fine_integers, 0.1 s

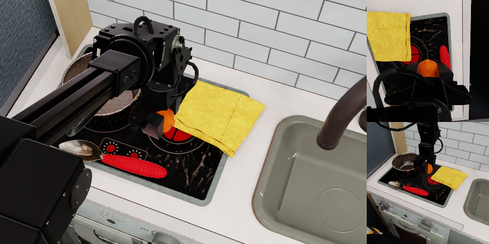R 281 19 99, 2 -1 -100, -99 11 -2, 29. Camera -4 -129 610, 48 20 -85, 38 -92 0
28105,1887,9926,-20891,23394,-334,2886

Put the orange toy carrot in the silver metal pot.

29237,4675,9708,-21608,22804,-172,0
